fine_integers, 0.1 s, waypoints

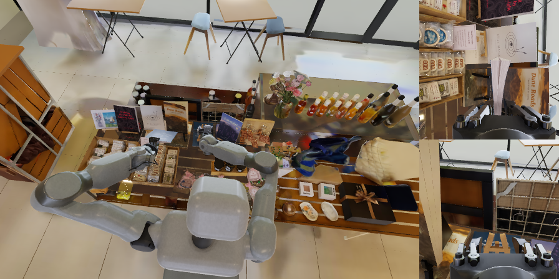R 749 78 154, 80 17 -58, 21 -98 1, 54. L 506 308 319, 74 0 -67, 67 0 74, 19. Camera -127 -16 1395, 53 3 -85, 10 -99 3
74941,7816,15445,-26970,-2970,-13881,5390,50581,30832,31945,17232,17239,7662,1936

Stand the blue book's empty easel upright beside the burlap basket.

75486,8043,14357,-27008,-2816,-13654,1220,50539,30808,31870,17288,17173,7696,0
